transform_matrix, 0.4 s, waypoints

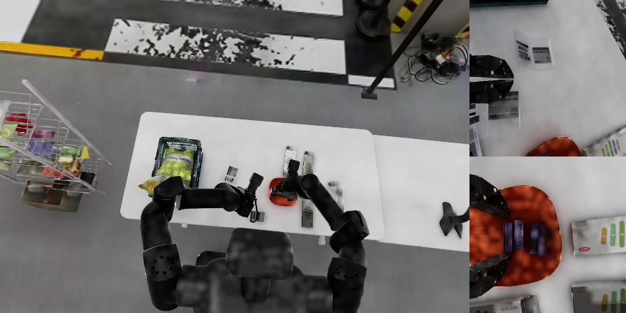R 419 -165 16, 0 1 -100, -22 -97 -1, 62. L 415 41 78, 47 8 -88, -32 -91 -25, 2. Camera 36 59 1457, 37 2 -93, 8 -100 1
right matrix: 0.974 -0.224 0.005 0.419 -0.225 -0.974 0.005 -0.165 0.003 -0.006 -1.000 0.016; gripper: 0.062
left matrix: 0.819 -0.323 0.473 0.415 -0.404 -0.912 0.077 0.041 0.407 -0.254 -0.878 0.078; gripper: 0.002

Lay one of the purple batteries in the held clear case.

right matrix: 0.974 -0.226 0.003 0.418 -0.226 -0.974 -0.001 -0.167 0.003 0.001 -1.000 0.015; gripper: 0.044
left matrix: 0.819 -0.323 0.473 0.414 -0.404 -0.912 0.077 0.041 0.407 -0.254 -0.878 0.078; gripper: 0.000
